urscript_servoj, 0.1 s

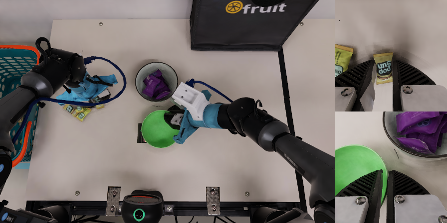R joints 22 97 -43 75 31 -95, 287 -27 194, 22 64 -74, 85 -50 -18, 7. L joints -16 110 -71 0 56 -38, 338 198 159, 1 1 -100, 41 -91 0, 22. Camera 109 -25 847, 27 1 -96, 0 -100 -1
servoj([0.3896, 1.6948, -0.7509, 1.3037, 0.5349, -1.6619]) # right
rq_move(237) # right
servoj([-0.2802, 1.9113, -1.2319, 0.0067, 0.9695, -0.6703]) # left
rq_move(196) # left

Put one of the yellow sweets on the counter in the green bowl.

rq_move(255) # right
servoj([-0.2828, 1.8481, -1.1959, -0.0355, 0.9410, -0.5146]) # left
rq_move(255) # left
